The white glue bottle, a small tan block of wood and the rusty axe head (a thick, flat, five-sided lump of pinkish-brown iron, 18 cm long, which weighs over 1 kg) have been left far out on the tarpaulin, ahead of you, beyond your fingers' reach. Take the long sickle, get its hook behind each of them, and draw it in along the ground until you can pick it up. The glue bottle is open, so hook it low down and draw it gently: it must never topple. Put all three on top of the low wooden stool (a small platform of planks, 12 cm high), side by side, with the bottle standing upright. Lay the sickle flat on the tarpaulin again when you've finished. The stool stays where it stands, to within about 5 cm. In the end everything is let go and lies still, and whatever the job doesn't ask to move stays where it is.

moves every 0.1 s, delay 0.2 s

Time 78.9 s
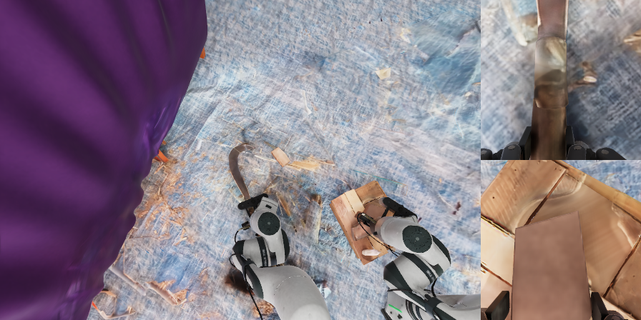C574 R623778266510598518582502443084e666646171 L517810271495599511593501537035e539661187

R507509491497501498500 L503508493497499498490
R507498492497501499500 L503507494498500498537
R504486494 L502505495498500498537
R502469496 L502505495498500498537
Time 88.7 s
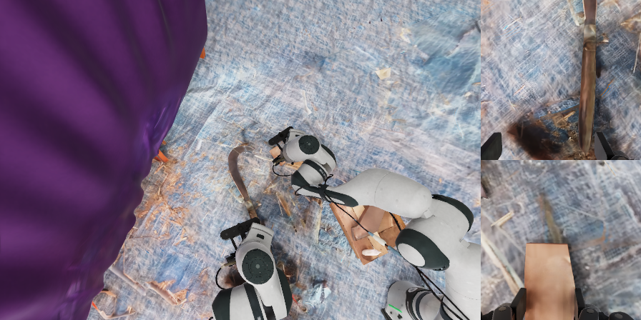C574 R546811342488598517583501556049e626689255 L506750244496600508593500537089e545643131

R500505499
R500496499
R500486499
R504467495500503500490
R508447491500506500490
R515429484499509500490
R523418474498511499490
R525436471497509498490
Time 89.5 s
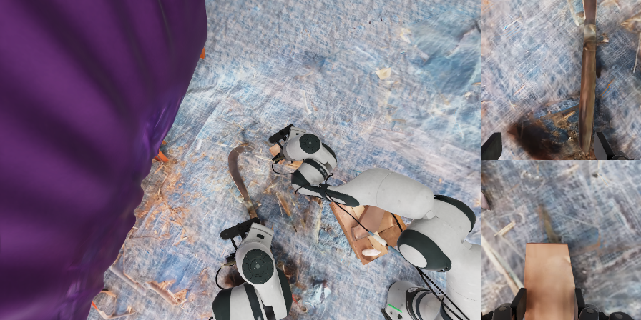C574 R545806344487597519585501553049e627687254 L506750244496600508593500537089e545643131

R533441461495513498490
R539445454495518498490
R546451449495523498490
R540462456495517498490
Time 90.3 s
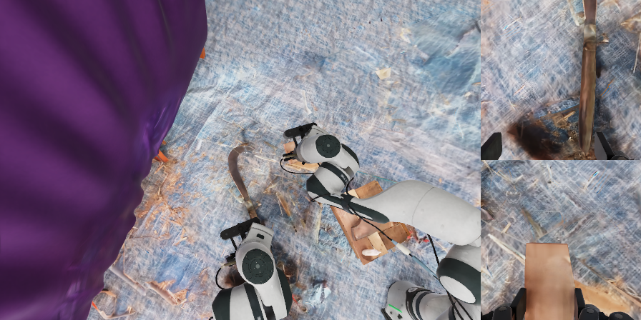C574 R556778334493597523597501526049e635665239 L506750244496600508593500537089e545643131

R541475452496519499490
R544477451496521499490
R539481456496518499490
R541483453496519499490
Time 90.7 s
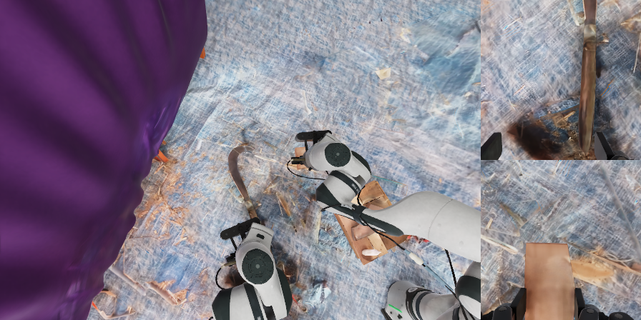C574 R564772327497597523600502506049e638657231 L506750244496600508593500537089e545643131

R543485451496521499490
R539487455497517499490
R541489453497518498490
R544490451497520498490
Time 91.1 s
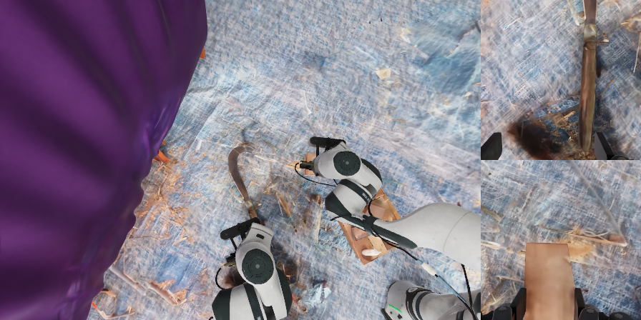C574 R572770319500597523599503487049e642652224 L506750244496600508593500537089e545643131

R540491456497517498490
R543491454498518498490
R546491452498520498490
R542492457498517498490
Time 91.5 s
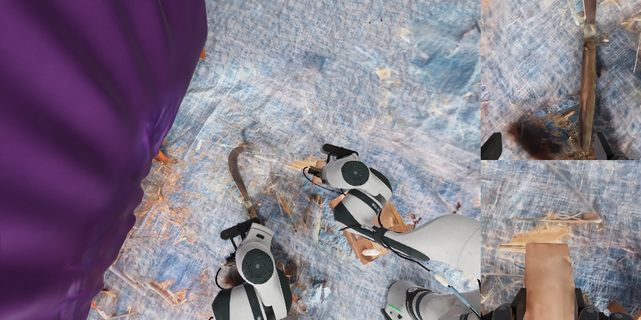C574 R579769311504598521595503469049e646649217 L506750244496600508593500537089e545643131

R544491455498518498490
R545491454498519498490
R541492457498517498490
R539492458498516498490
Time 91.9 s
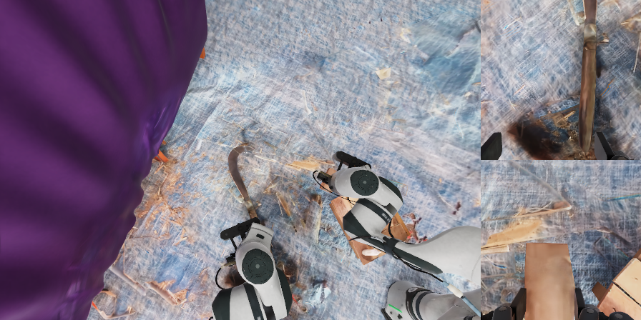C574 R587769303507598520588503452049e651646210 L506750244496600508593500537089e545643131

R537492461498515498490
R535493463498513498490
R532493466498512498490
R529494469498510498490
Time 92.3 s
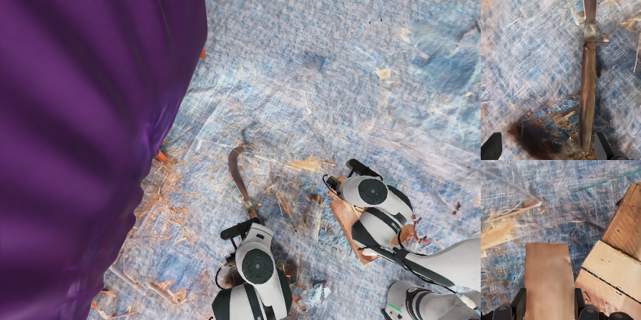C574 R595768296510598518579503439049e654644204 L506750244496600508593500537089e545643131

R524494474498507498490
R522494476498506499490
R522494477498506499490
R522495477497506499490
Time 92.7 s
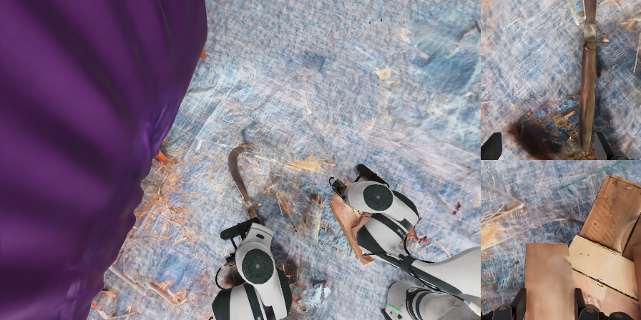C574 R598768292512598517574503433049e657644200 L506750244496600508593500537089e545643131

R523495476497506498490
R523495476497506499490
R521495478497505499490
R518495480497504499490
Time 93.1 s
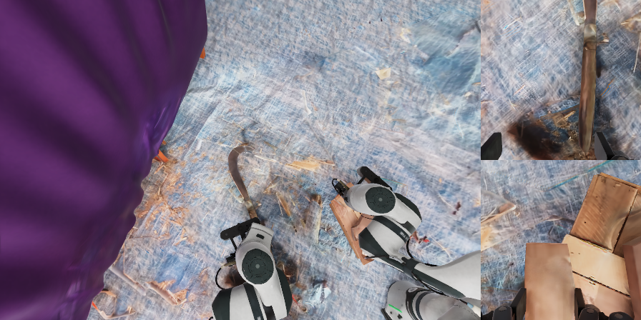C574 R601768290513598517571503430049e658643199 L506750244496600508593500537089e545643131

R517495482497503499490
R516495483497503499490
R515495483497503499490
R515495483497502499490
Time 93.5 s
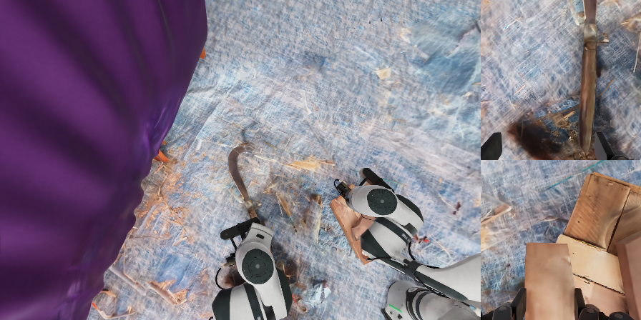C574 R602768289513598517570503428049e659643197 L506750244496600508593500537089e545643131

R512494486
R508495490
R504496494
R501498498
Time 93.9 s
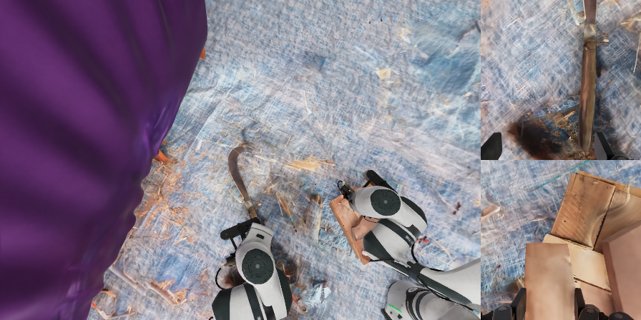C574 R605767286515598514567501426049e660643195 L506750244496600508593500537089e545643131

hold
R498501502
R498502502
R498502502
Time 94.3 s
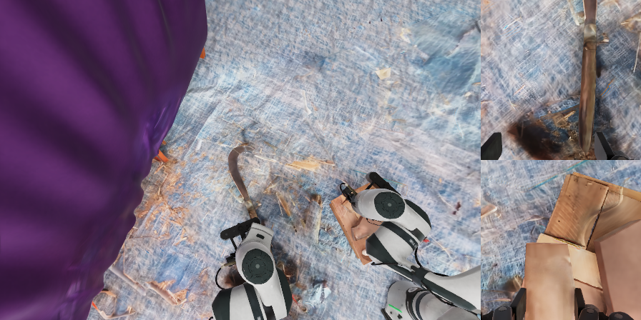C574 R606766284514598514568501427049e662643192 L506750244496600508593500537089e545643131

R498502502
R498502502
R498502502
R498501502
R498501502
R498500503
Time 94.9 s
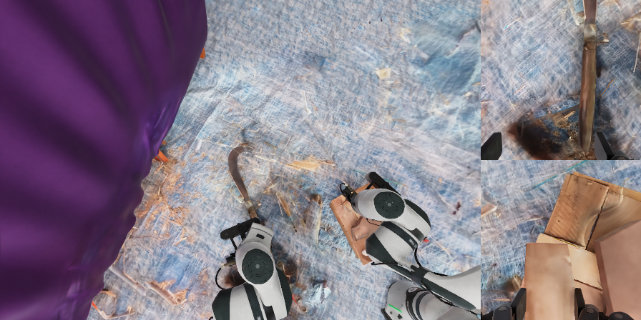C574 R606767284515598514568500427049e661643192 L505750244496600508593500537089e545643131

R498499503
R498499503
R498499502
hold
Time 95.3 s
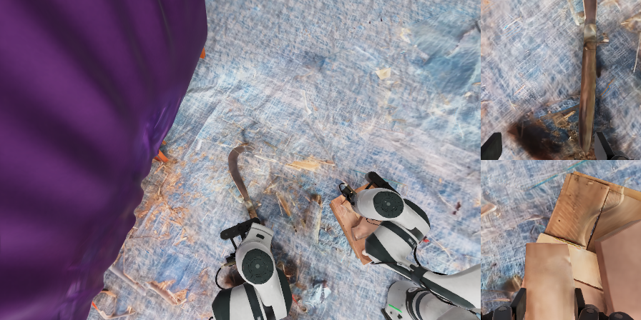C574 R606767284515598514568500427049e661643193 L505750244496600508593500537089e545643131

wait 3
R500510499
R499519499
R498529498
R497537499
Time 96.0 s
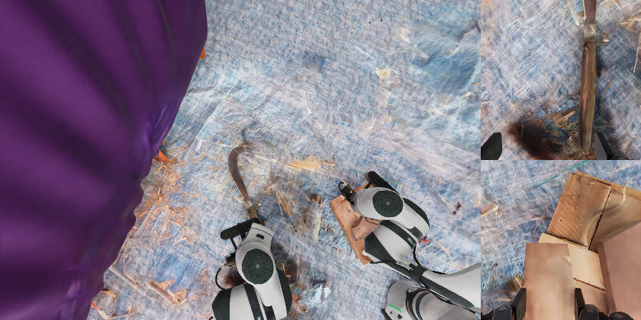C574 R605767285515598514568500427049e660643194 L506750244496600508593500537089e545643131

R499533499
R501525500
R502517501
R502512501503500499490
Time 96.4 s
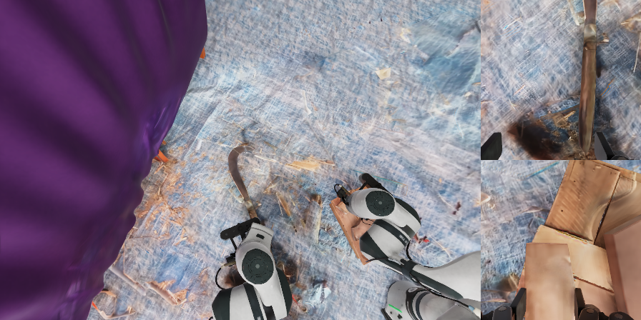C574 R604776284514598512568499427049e657643199 L505750244496600508593500537089e545643131

R502507501504500499490
R502505500504500500490
R502503500503500500516
R503503500503500500516
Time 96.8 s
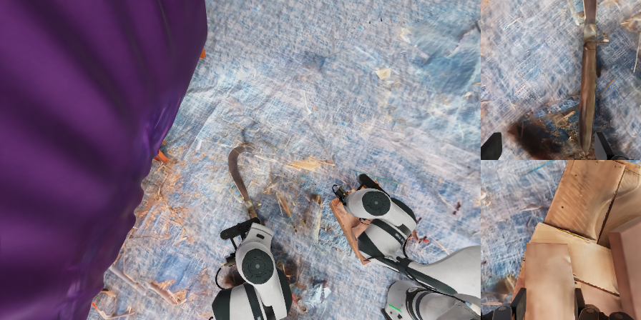C574 R604779284514598511568498427049e656644202 L506750244496600508593500537089e545643131

R503503500503500500516
R503503500503500500509
R503503499
R503501499
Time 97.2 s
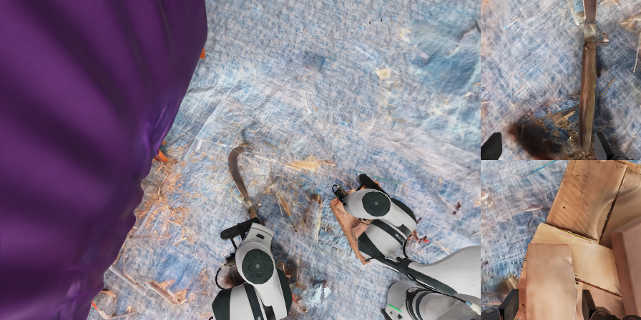C574 R604779284514598512568499427065e656644202 L506750244496600508593500537089e545643131

R502500499
hold
R500498500
R500497500
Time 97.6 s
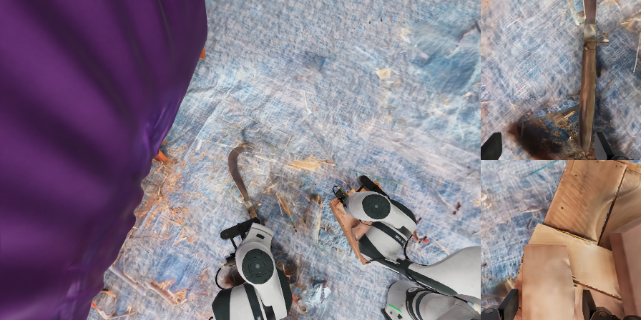C574 R604780284514598514568500427065e656644202 L506750244496600508593500537089e545643131

R500497500
R501489500
R501480499
R502462499
R503446497
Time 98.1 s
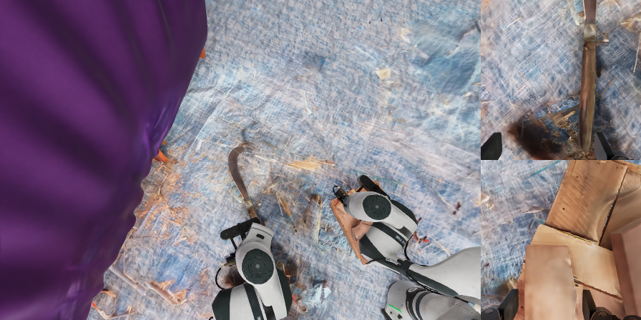C574 R604779285514598515568502427065e657644200 L506750244496600508593500537089e545643131

R501433495
R499426494497500500500
R501426487496499500500
R503429481495499500500
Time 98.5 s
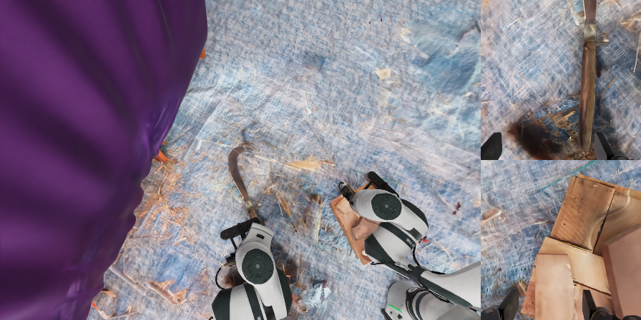C574 R606765286515597518567503426065e661643192 L506750244496600508593500537089e545643131

R510435471495498501512
R515440463495498501512
R519444457495498501518
R521446454495498502509
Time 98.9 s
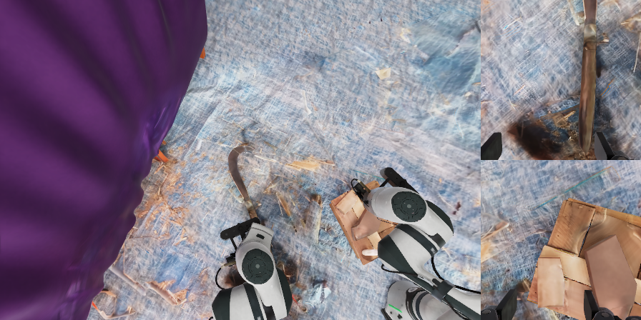C574 R609744284516597518567503425072e668644180 L506750244496600508593500537089e545643131

R516456459495497503512
R512465465494497503500
R505481474494497503500
R499493482493497503500
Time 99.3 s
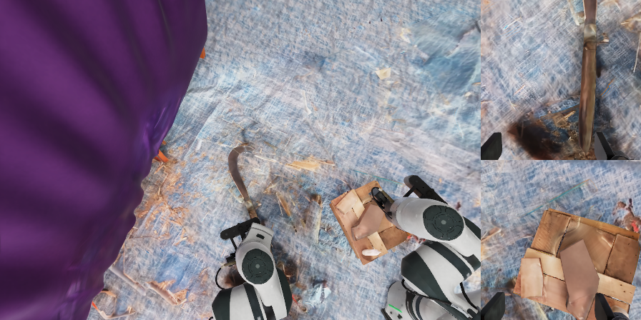C574 R616728274518597519566503425088e676648167 L506750244496600508593500537089e545643131

R495500487493497503500
R494503489493497503500
R494503489493497503500
R493502489493497503500
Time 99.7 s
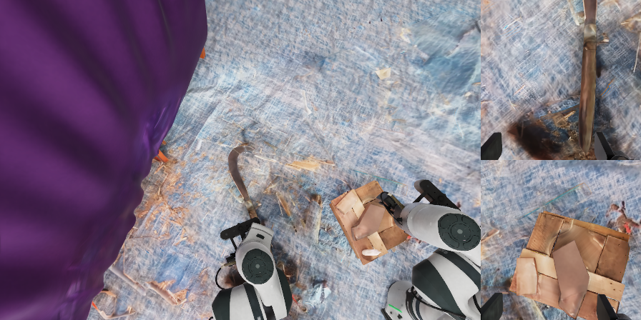C574 R619725272518596520566503425090e679650162 L506750244496600508593500537089e545643131

R494501492494497502500
R496500495496498502500
R497499499
R498498501
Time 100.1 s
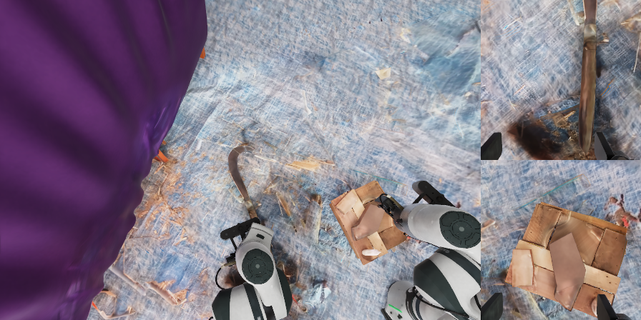C574 R618726269515598516568501426090e680650163 L506750244496600508593500537089e545643131

R498498502
R499498502
R499499501
hold
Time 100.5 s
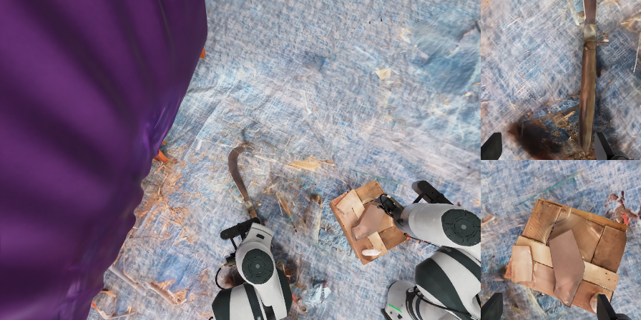C574 R617725269514598514568501427090e680650163 L506750244496600508593500537089e545643131

hold
hold
hold
hold
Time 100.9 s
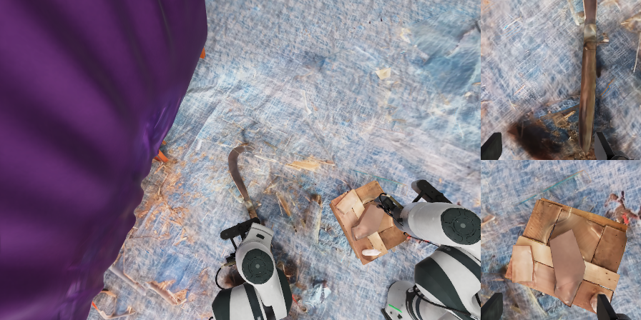C574 R617725269514598514568501427090e680650164 L506750244496600508593500537089e545643131

hold
hold
hold
hold
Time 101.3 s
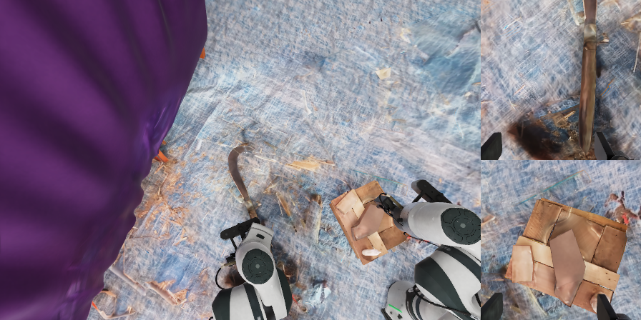C574 R617725269514598514568501427090e680650164 L506750244496600508593500537089e545643131

hold
hold
hold
hold
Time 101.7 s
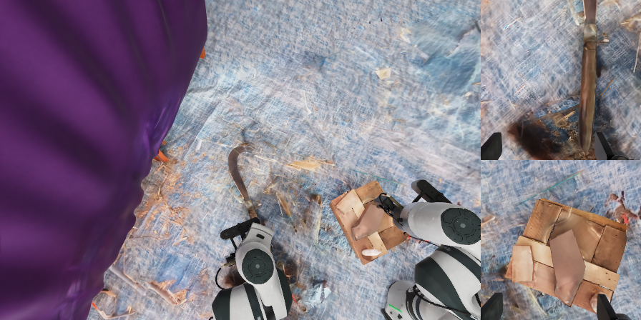C574 R617725269514598514568501427090e680650164 L506750244496600508593500537089e545643131

hold
hold
hold
hold
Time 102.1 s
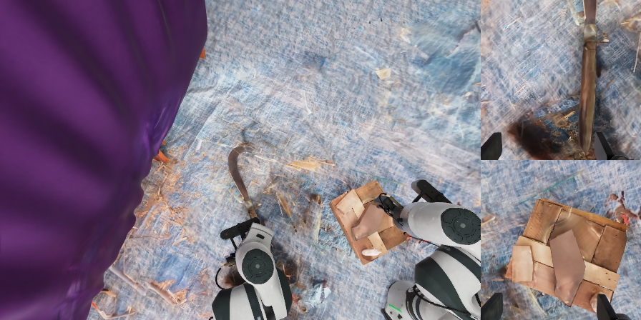C574 R617725269514598514568501427090e680650164 L506750244496600508593500537089e545643131

done
